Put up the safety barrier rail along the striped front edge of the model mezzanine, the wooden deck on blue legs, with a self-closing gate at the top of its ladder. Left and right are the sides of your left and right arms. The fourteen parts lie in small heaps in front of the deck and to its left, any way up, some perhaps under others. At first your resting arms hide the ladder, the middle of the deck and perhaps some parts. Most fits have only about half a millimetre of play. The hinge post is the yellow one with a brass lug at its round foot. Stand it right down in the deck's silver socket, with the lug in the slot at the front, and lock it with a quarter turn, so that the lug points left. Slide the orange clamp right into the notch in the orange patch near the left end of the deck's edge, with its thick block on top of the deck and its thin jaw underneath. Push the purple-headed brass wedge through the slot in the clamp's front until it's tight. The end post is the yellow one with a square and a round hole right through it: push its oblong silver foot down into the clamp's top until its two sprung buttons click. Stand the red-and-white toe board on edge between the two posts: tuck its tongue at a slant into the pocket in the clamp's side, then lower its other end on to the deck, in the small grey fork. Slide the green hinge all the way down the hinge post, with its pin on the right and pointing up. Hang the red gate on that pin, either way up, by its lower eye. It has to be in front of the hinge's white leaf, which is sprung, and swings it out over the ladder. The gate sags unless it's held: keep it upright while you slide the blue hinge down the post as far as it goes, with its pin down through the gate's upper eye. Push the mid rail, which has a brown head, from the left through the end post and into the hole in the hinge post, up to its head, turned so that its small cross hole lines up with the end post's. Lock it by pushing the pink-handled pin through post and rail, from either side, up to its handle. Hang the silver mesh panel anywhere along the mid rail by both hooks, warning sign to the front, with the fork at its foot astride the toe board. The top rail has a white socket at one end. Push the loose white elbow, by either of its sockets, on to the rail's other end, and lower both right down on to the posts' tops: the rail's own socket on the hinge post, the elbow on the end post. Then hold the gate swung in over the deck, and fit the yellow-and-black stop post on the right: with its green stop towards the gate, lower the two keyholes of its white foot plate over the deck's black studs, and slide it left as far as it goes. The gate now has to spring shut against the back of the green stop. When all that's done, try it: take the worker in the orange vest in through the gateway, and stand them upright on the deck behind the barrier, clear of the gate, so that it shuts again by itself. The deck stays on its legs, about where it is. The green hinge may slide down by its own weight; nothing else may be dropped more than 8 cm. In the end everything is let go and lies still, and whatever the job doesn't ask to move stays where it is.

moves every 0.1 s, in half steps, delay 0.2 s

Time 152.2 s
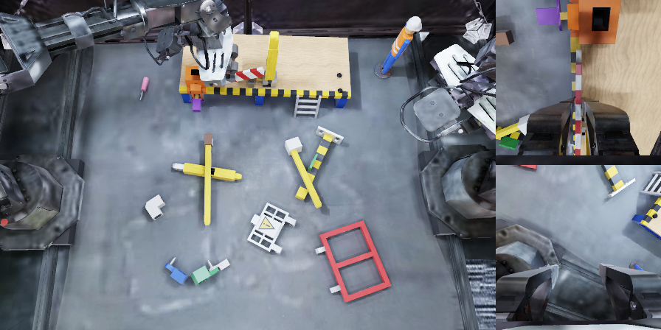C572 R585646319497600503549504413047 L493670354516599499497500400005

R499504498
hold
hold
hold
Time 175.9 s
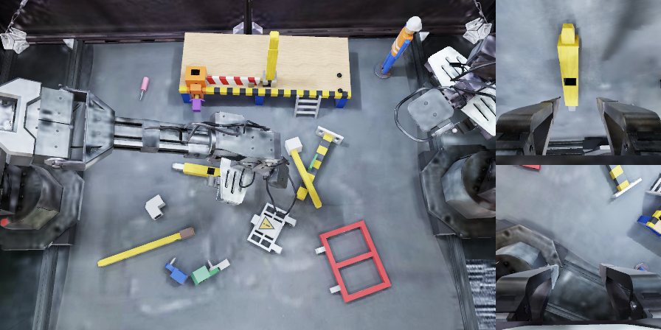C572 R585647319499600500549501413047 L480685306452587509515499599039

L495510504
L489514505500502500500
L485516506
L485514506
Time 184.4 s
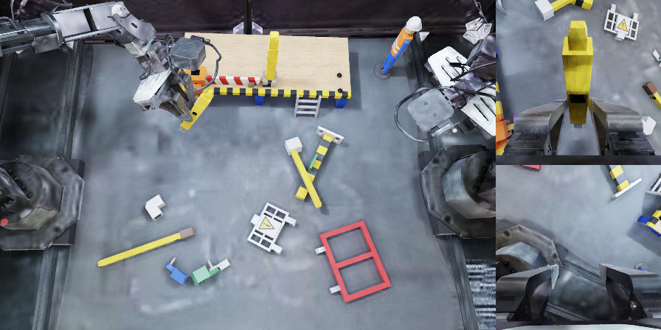C572 R585647319499600500549501413047 L474664330552577463528525593019

L510464554507482471490
L503464555509482475490
L500460563510480472490
L500464556510482476490
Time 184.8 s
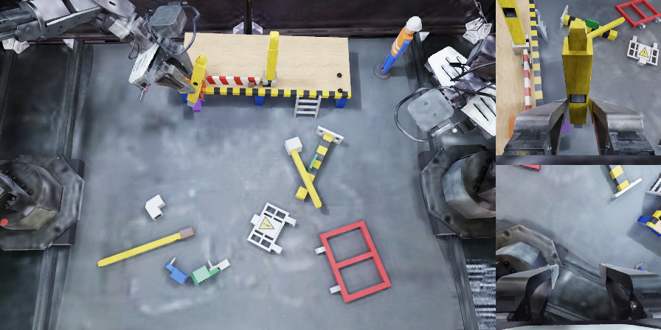C572 R585647319499600500549501413047 L476657342570566474521515597019

L494468554509482479490
L496470547509484481490
L495472545510486483490
L494478542509486485490
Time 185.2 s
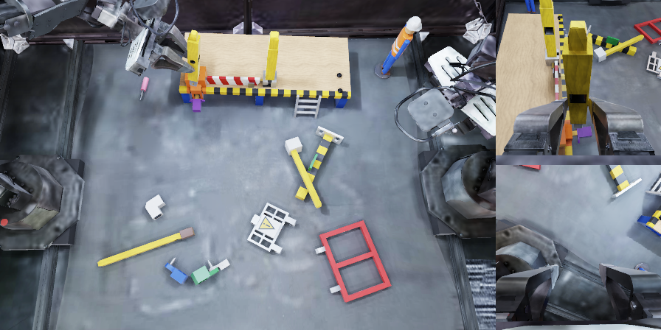C572 R585647319499600500549501413047 L475653351580558485513507599019

L494484533507488486490
L496488528506490489490
L497488519503494492490
L498496512502496495490
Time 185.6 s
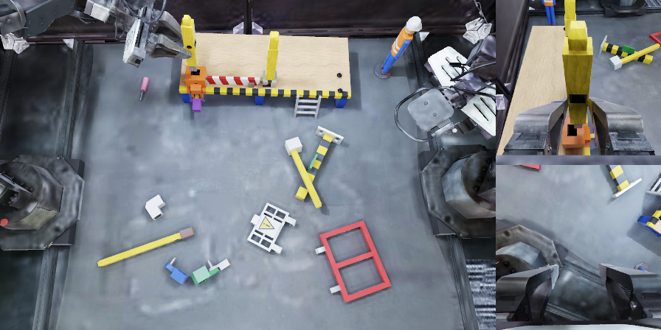C572 R585647319499600500549501413047 L474650358585553494506501600019

L500504506
L502512504
L502516504
L502516504
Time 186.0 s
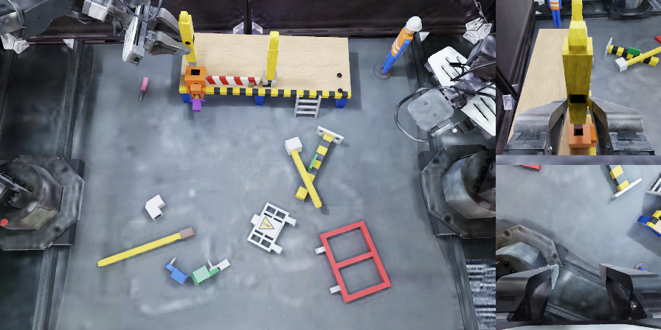C572 R585647319499600500549501413047 L473650360586551496505499600019

L502514504
L502510504
L502508504
L501508502
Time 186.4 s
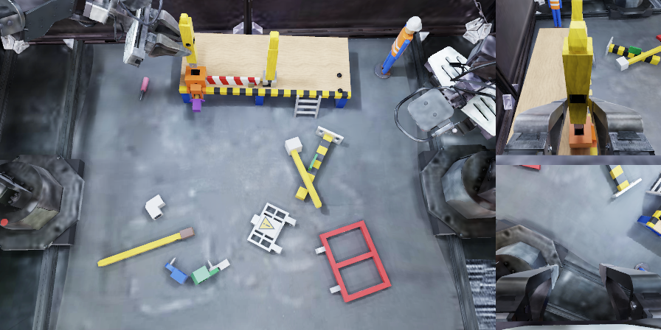C572 R585647319499600500549501413047 L473651360586551497505499600019

L501506502
hold
hold
hold
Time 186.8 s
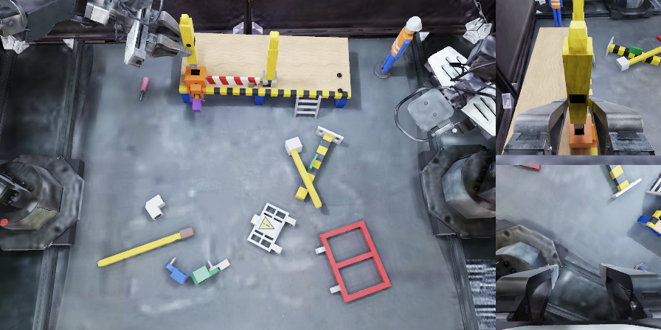C572 R585647319499600500549501413047 L474652360586550497504500600019

hold
L498506501499498498490
L497512499
L497516499499496498490
L497516499
L498514496499496498490
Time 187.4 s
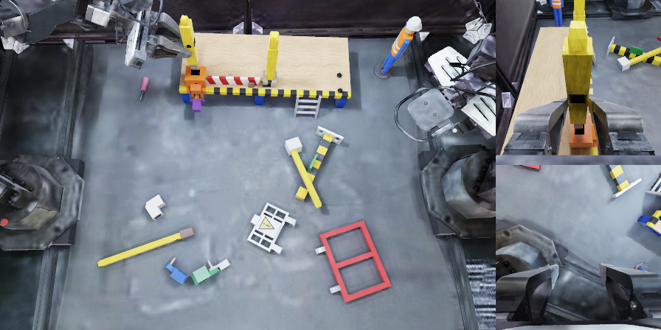C572 R585647319499600500549501413047 L473653360587549498503500600019

L498512496
L499510498
L501506497
L502504499
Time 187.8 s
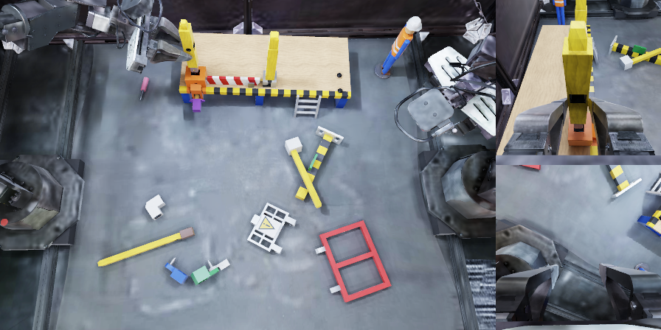C572 R585647319499600500549501413047 L473656360587549499501500600019

L501504497
L501506497
L501504497
L501504497
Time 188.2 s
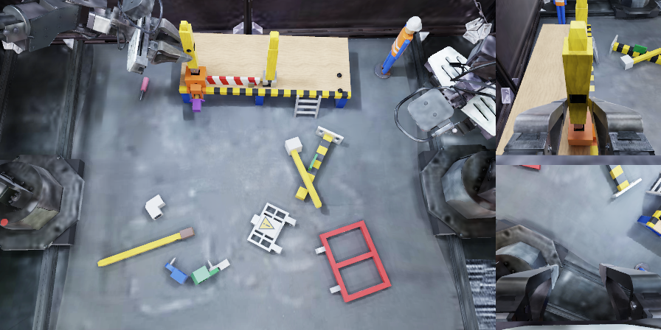C572 R585647319499600500549501413047 L473656360587549500501500600019

L501504497
L501508497
L501510497
L501516497
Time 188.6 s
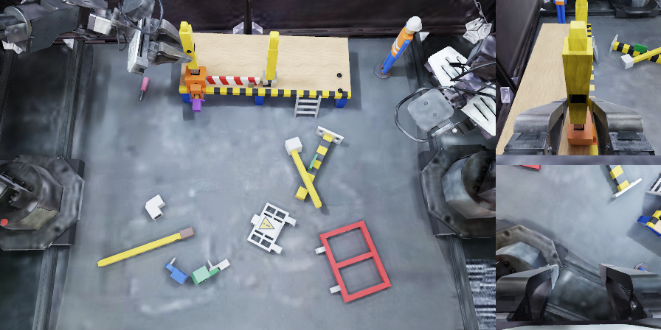C572 R585647319499600500549501413047 L473657360587549500501500600019

L500520500
L502522499
L500524500
L499524498
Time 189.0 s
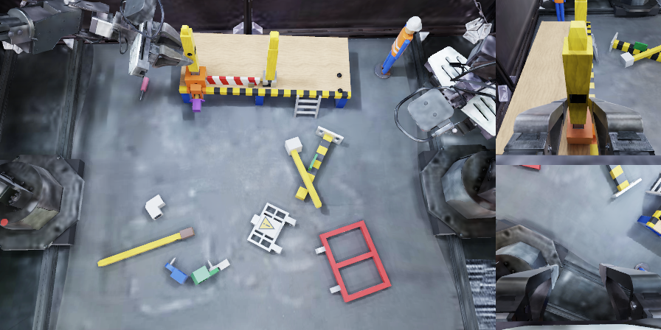C572 R585647319499600500549501413047 L473659360588548499501500600019

L500520500
L500516500
L500516500
L500516500
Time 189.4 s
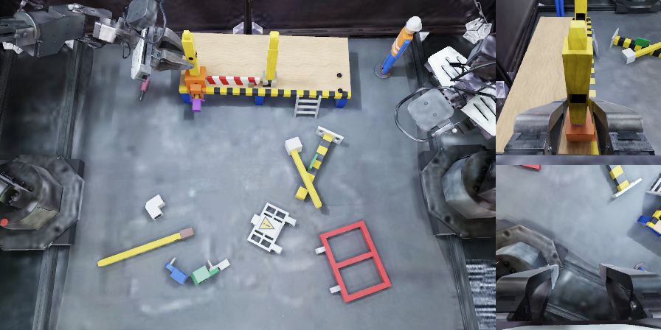C572 R585647319499600500549501413047 L473663360588548499501500600019

L500518500
L500518500
L497518499
L500500500500500500490
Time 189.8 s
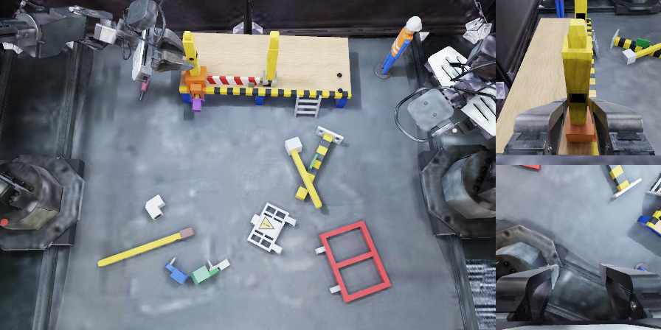C572 R585647319499600500549501413047 L473663360588547499501500600019

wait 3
L500500500500500500524
L500500500500500500524
L500500500500500500519
hold
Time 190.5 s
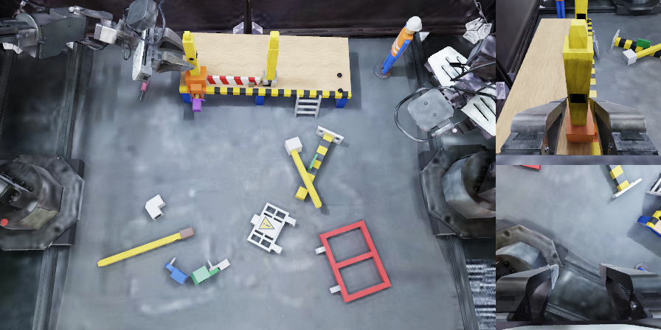C572 R585647319499600500549501413047 L473663360588547500501499600030

hold
hold
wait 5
R474496504501490502486 L485486500
R447490509502478504486 L470472500504500498500
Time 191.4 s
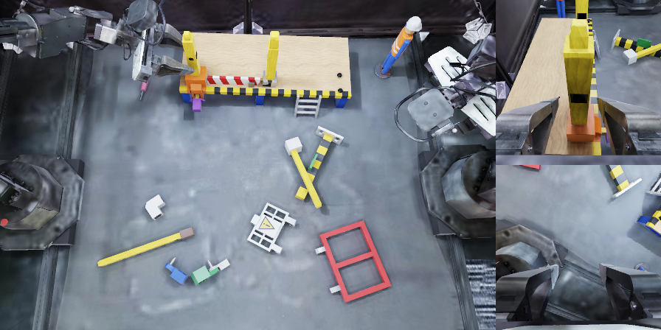C572 R585647319499600500549501413047 L473663360588547500500499600041

R421488509503468507491 L460464497504502498500
R412486506501466508500 L459462491504504500500
R419486503501470508500 L466468486503506501500
R420490501501470508500 L462466472504510505500
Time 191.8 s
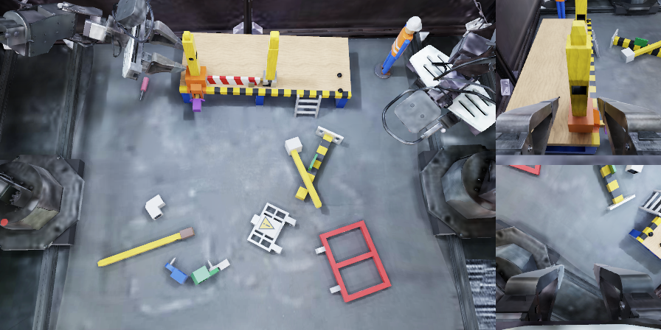C572 R577647320498600500560501420034 L469661360588547499501499600041

R415490499502470510500 L455464460505514507500
R416492496502470510500 L454464456506516508500
R416494490502470510500 L447468451505516511500
R415494488502470510500 L443470446506516515500
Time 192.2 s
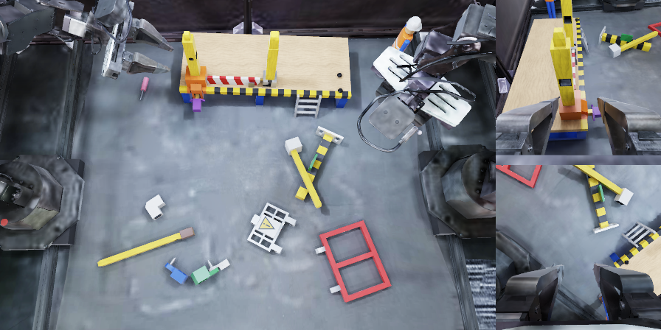C572 R563646320495600500573503432034 L461656355587550494508497600041

R413496484502470510500 L440472445505516517500
R414498480502470510500 L436478446506514519500
R413500478502470510500 L434484445505512522500
R413500473502470510500 L432490446504512524500
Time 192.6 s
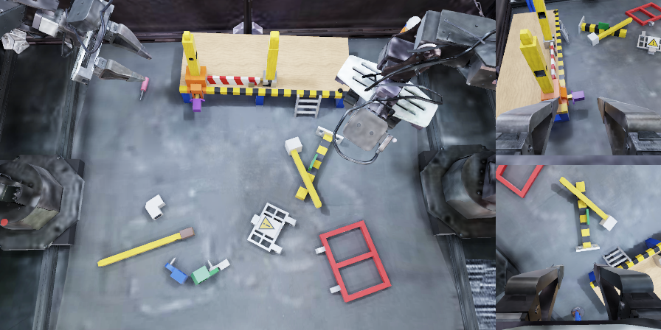C572 R549647318492600500584507446034 L452651346581557488518496598041

R414502471502470510500 L433494448502510525500
R414502466501470513500 L430498451502506525500
R416502464501470513500 L430500451501504528500
R442498474502480510500 L452500468501502519500
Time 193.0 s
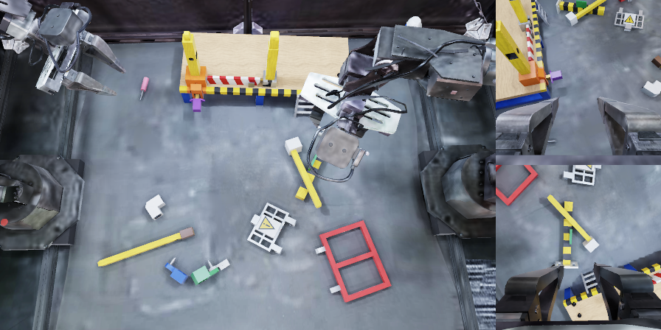C572 R535649314489599498592510462034 L440649337571568484525497597041

R445500471501480508500 L455504469500502520500
R436502466500478511500 L449506467498502522500
R426506457500474511500 L443504461499500529500
R445498467500480511500 L458504472500500520500
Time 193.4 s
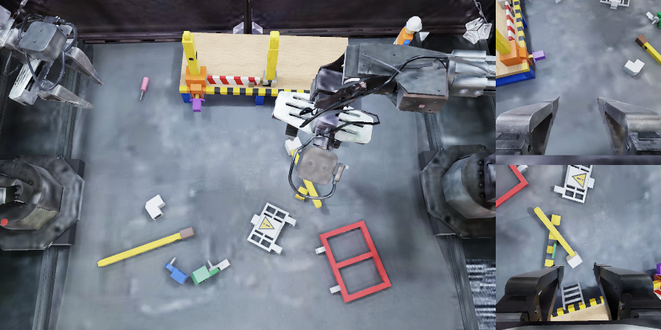C572 R524652309486599497596513476034 L430649330561577483527499596041

R446500464502480510500 L468506474500502520500
R440502460502478510500 L471508473498502522500
R431508449501474513500 L469506467498504527500
R451500460500480511500 L481506475498506520500
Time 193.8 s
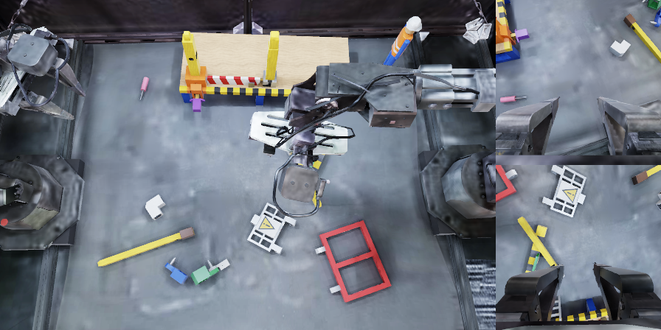C572 R515655303484599495598516488034 L423649325551585483527503596041

R453500459500480511500 L490504480500508520500
R446502453500478511500 L496504480500510522500
R439508443500476511500 L498500479502514525500
R455500454500482511500 L500498489503512518500
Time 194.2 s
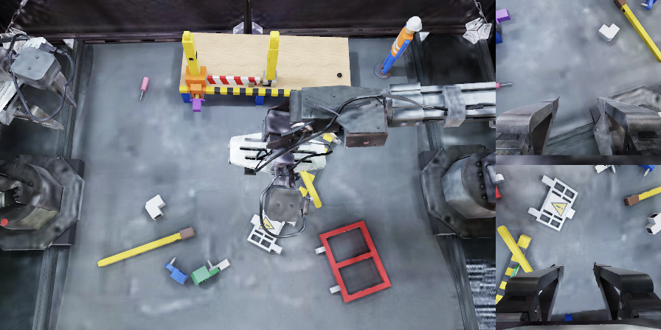C572 R506659296482598494598518501034 L419651320539590481529508595041

R457500453500482511500 L502494495507510517500
R452504448500478511500 L505492496510510518500
R445510436501476513500 L507490491511514521500
R460498450500482511500 L507492497511512515500
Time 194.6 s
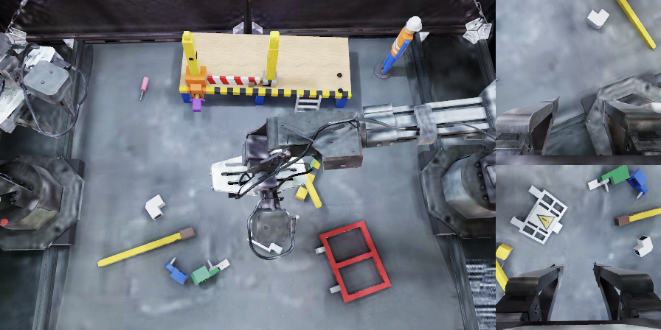C572 R499664288480598492597521513034 L418651317526594479533511594041

R461500447498482512500 L507488501512510514500
R458504446498480512500 L507486501515510515500
R452510436499476513500 L510484498518514518500
R465498447500482511500 L511488500515510511500
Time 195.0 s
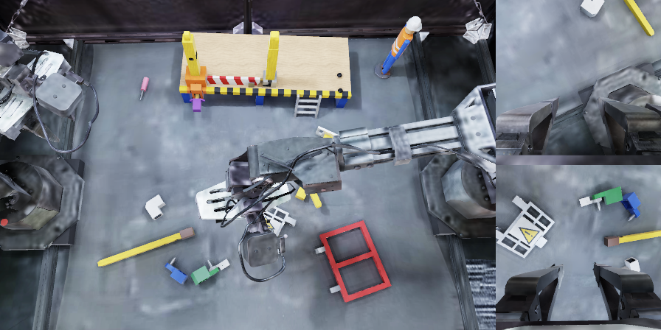C572 R492669279479597490594523525034 L418651315514597483537511592041

R468498444500482511500 L512484504519510509500
R464504439499480513500 L516480506524508510500
R461508432499478513500 L520478502524512512500
R471498447498484512500 L517482504518510508500
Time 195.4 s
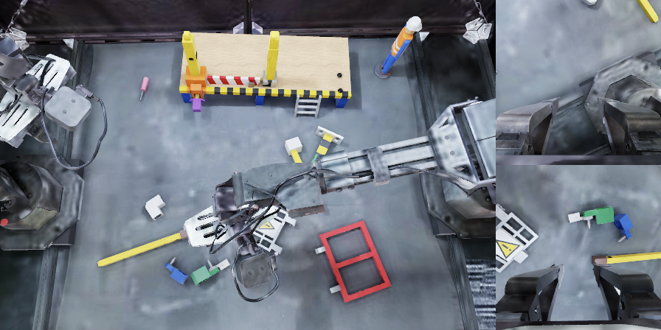C572 R487674271477597488590526536034 L419649313505599491541507591041

R474494454498488512500 L511486506512506502500
R475494461498488512500 L508490508506502500500
R475496461498488510500 L509492507
R479490461498490510500 L509492507
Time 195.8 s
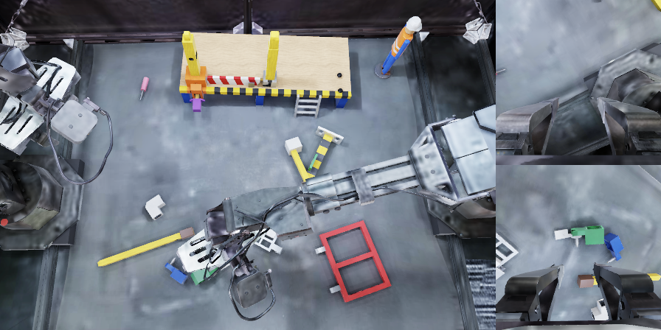C572 R483680262476596485585528544034 L420648313500600498546502589041

R484480472499494509500 L511492506
R485480480499496509500 L509494505
R486482486499498507500 L506498504
R485484491499498507500 L503500503
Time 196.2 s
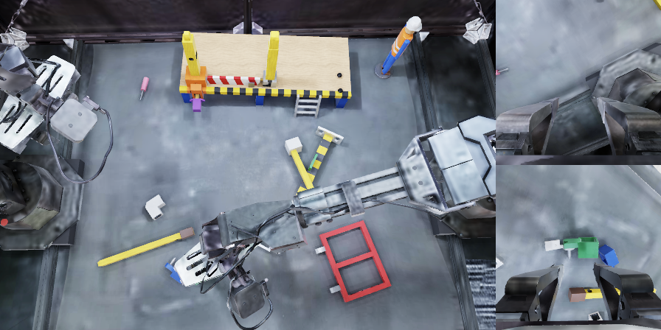C572 R481683258475596484583529548034 L420647313500600500546500589041

R485484489497498508500
R486484488497498508500
R484482487498498510500
R486482488499498507500
